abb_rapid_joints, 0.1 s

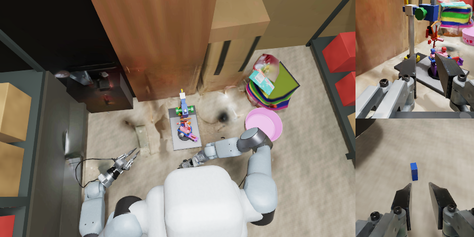R joints -13 68 -100 64 36 34 -20, 184 58 58, -33 79 -51, 92 39 0, 21. L joints -79 53 139 -87 -38 -31 56, 315 262 285, 66 -74 -11, -75 -67 0, 22. Camera 51 38 1493, 34 -2 -94, -11 -99 -1
T_ROB_R: MoveAbsJ [-13.1,67.8,-100.3,64.1,36.4,34.0,-20.5], vmax, fine, tool0;
T_ROB_R: g_MoveTo 21.2;
T_ROB_L: MoveAbsJ [-79.0,52.7,139.4,-87.4,-37.6,-31.4,56.0], vmax, fine, tool0;
T_ROB_L: g_MoveTo 22.5;

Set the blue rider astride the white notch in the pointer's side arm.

T_ROB_R: MoveAbsJ [-13.2,67.8,-100.2,64.6,36.2,34.1,-20.3], vmax, fine, tool0;
T_ROB_R: g_MoveTo 21.1;
T_ROB_L: g_MoveTo 23.1;
